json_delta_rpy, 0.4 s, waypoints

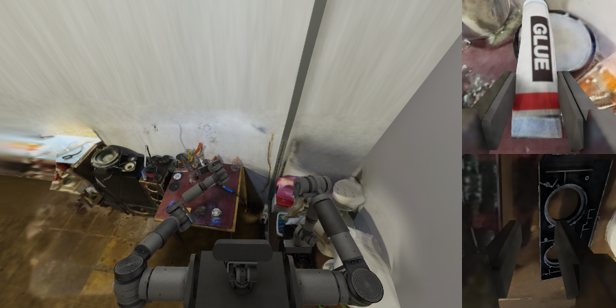R 225 -358 131, -16 -17 -97, -3 -98 18, 21. L 709 231 395, 57 35 -74, 52 -85 0, 27. Camera -98 15 1470, 65 3 -76, 2 -100 -2

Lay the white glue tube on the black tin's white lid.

{"right": {"position": {"x": 0.3, "y": 0.0, "z": 0.0}}, "left": {"position": {"x": 2.1, "y": -0.6, "z": -2.1}, "rotation": {"roll": -0.1, "pitch": -0.1, "yaw": -0.1}, "grip": 0.47}}
